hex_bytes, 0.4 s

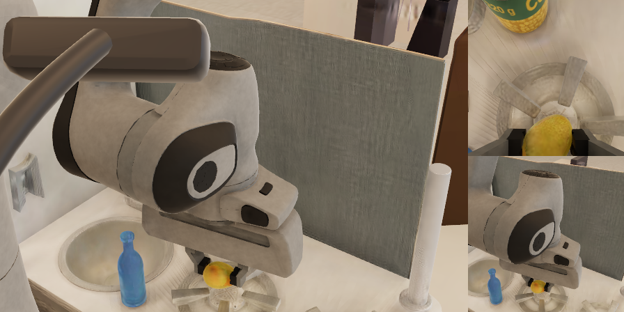R -17 543 604, 0 100 0, 91 0 -43, 35. Camera 590, 0 53 85, 100 0 0

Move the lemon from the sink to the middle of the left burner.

8018658707FC7F381895B
